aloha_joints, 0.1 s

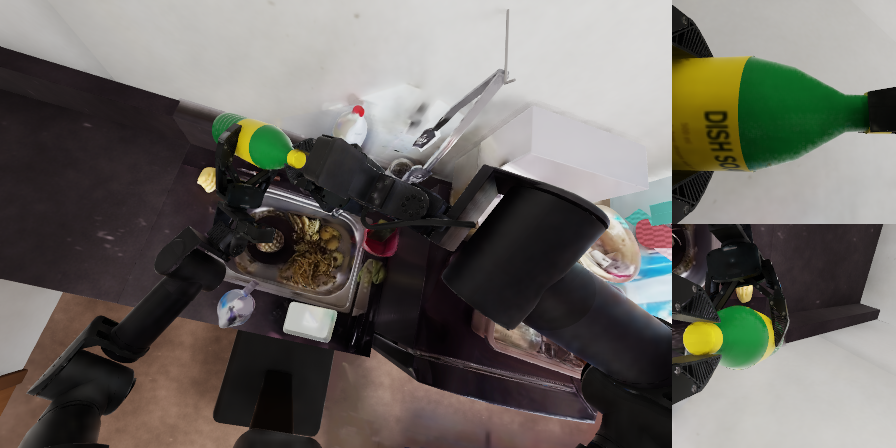R joints 70 -145 -94 -109 -76 44 9, 507 106 504, 41 70 -59, 90 -19 40, 29. L joints -9 30 -22 -105 -25 1 31, 584 208 432, 87 -7 48, 31 -69 -65, 84. Camera 295 59 900, 28 -11 -95, 22 -96 17
[-0.153, 0.531, -0.379, -1.832, -0.441, 0.012, 0.544, 0.81, 1.219, -2.530, -1.640, -1.900, -1.320, 0.776, 0.161, 0.28]

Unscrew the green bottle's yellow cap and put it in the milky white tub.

[-0.154, 0.530, -0.380, -1.832, -0.441, 0.012, 0.544, 0.41, 1.194, -2.519, -1.589, -1.935, -1.107, 0.703, 0.284, 0.00]
